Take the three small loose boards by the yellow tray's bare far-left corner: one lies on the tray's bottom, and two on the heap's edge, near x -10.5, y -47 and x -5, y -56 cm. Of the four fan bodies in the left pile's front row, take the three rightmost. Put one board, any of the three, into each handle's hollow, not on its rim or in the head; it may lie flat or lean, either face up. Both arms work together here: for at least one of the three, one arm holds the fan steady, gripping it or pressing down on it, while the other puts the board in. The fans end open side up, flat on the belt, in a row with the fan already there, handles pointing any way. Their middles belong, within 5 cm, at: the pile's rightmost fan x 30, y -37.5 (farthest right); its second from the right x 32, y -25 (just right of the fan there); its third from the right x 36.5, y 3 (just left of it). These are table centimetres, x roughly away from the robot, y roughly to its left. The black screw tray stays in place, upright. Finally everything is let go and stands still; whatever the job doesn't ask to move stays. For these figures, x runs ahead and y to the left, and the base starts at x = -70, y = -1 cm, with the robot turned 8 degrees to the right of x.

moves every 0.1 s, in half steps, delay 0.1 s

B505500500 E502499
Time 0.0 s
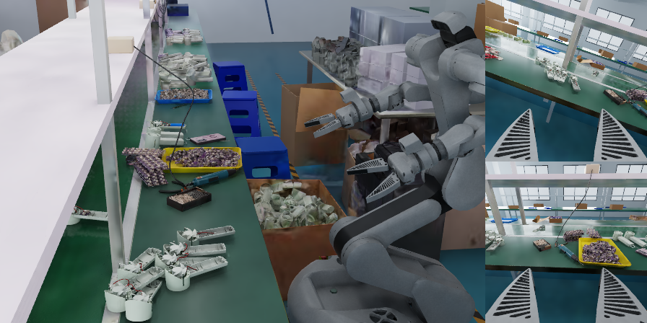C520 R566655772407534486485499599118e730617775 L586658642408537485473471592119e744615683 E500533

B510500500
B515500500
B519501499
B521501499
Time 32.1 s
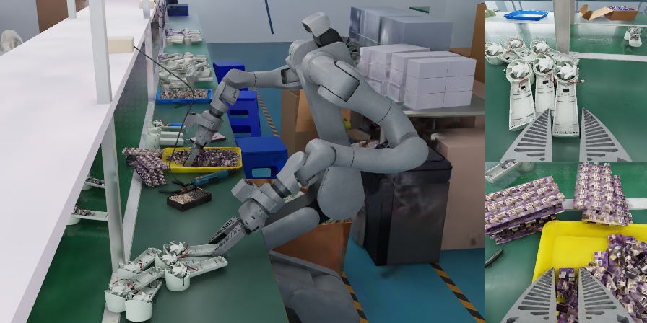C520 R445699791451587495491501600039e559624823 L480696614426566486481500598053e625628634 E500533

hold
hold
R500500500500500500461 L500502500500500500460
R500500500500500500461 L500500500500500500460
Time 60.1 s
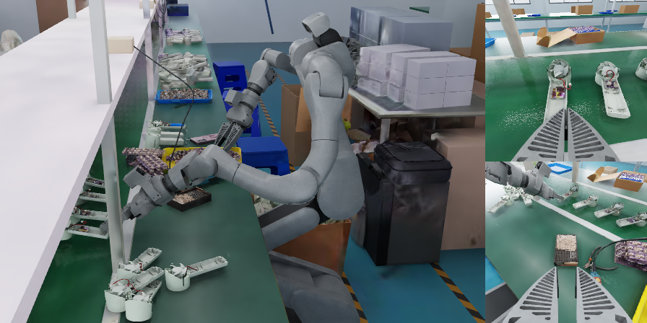C520 R482664737453573451428500569032e585619820 L395694643418557502504502600002e542643608 E500533

L494518495
L496506496
Re505472512 L498502496
Re505474510 L500502496
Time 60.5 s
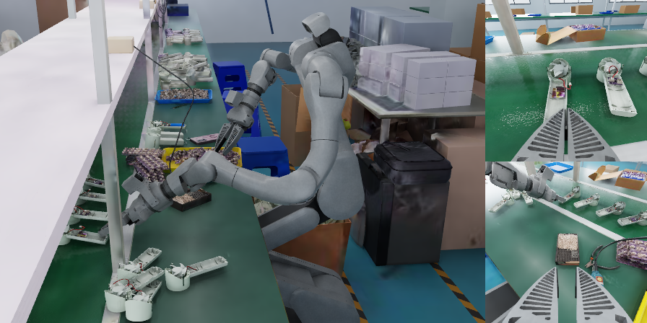C520 R483664737453573451428501569032e586615822 L394697643418557502504502600002e541643608 E500533

L500500496
L500500496
L500500496
hold
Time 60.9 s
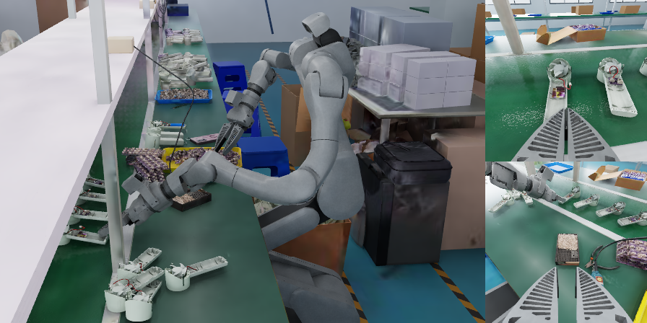C520 R483664737453573451428501569032e586613823 L394697643418557502504502600002e541643608 E500533

hold
L500500498500500500533
L500500500500500500533
L500500500500500500524
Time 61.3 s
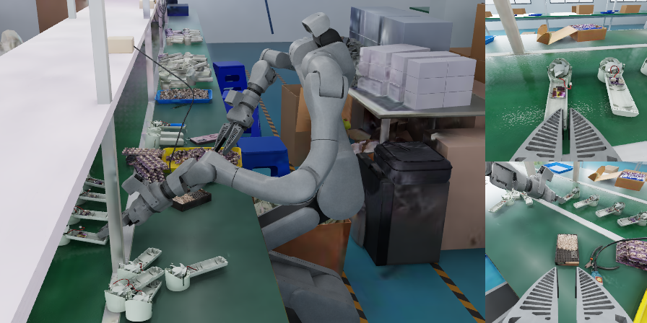C520 R483664737453573451428501569032e586612823 L394697643418557502503502600020e541643608 E500533

L500498502500500500505
hold
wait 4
L502484500
L504470500
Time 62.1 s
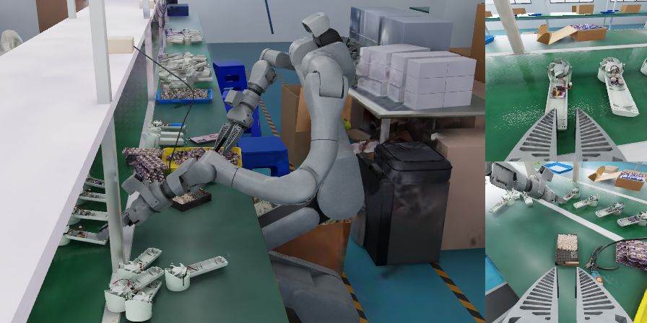C520 R483664737453573451428501569032e586612823 L394697643418557502504502600033e541643608 E500533

L516444495
L528426496
L562430497
L588440500
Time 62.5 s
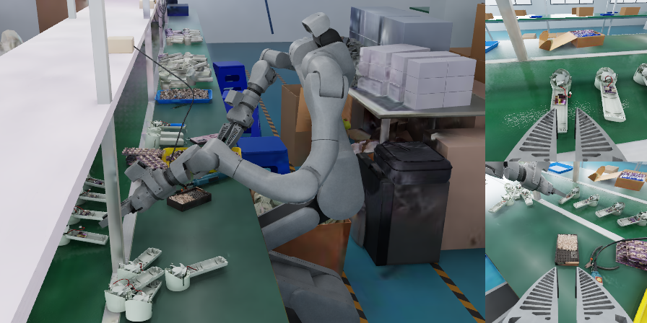C520 R483664737453573451428501569032e586612823 L398685642418557502503501600033e544643607 E500533

L588460502
L576470503
L552482501
L534490501e526490482
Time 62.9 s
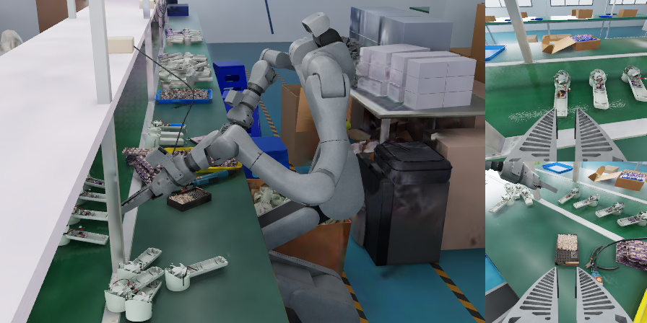C520 R483664737453573451428501569032e586612823 L413676642418557502504502600033e554645606 E500533

L516498497e514488481
L503498490
L500500496
hold
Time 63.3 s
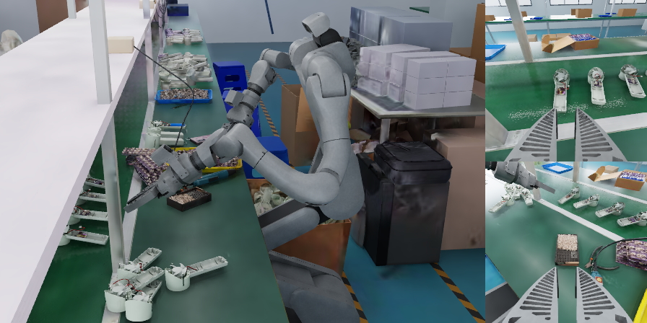C520 R483664737453573451428501569032e586612823 L416675643418557502504502600033e557644604 E500533

hold
hold
hold
hold
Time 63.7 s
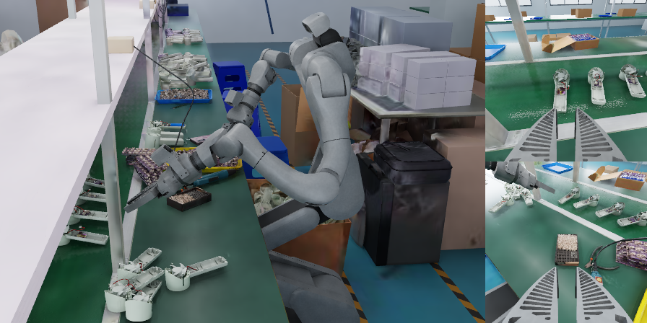C520 R483664737453573451428501569032e586612823 L416675643418557502504502600033e557644604 E500533

hold
hold
hold
hold
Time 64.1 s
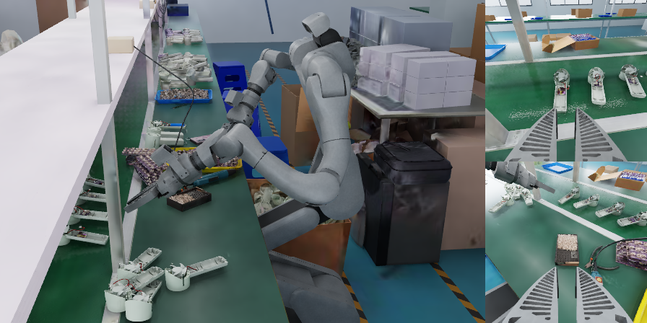C520 R483664737453573451428501569032e586612823 L416675642418557502504502600033e557644604 E500533

hold
hold
hold
hold
